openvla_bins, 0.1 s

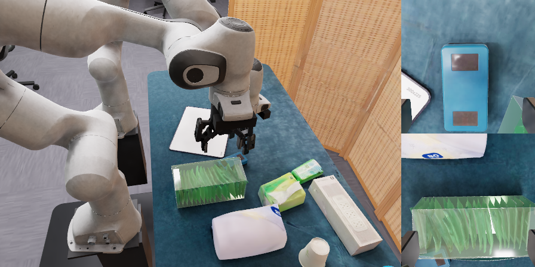R 57 37 771, -3 75 66, -98 10 -16, 85. L 135 40 1047, -2 74 67, 45 61 -65, 85. Camera 839, 1 -74 -67

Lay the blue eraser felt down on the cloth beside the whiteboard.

done
